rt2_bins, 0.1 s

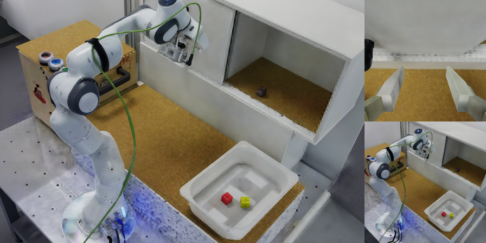R 529 55 401, 55 1 -83, 3 -100 0, 59. Camera -609 -882 1300, 57 48 -67, 69 -72 6

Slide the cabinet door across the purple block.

0 113 156 130 128 124 127 62
